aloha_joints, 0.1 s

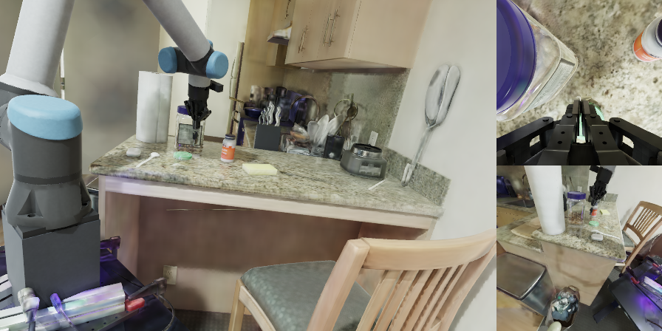R joints -176 -75 111 -137 -81 3, 557 215 129, 18 17 -97, 6 -99 -16, 3. Camera -202 -661 346, 75 59 -29, 65 -75 15
[-3.065, -1.310, 1.935, -2.389, -1.415, 0.044, 0.04]

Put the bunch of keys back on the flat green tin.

[-3.070, -1.280, 1.971, -2.451, -1.414, 0.039, 0.00]
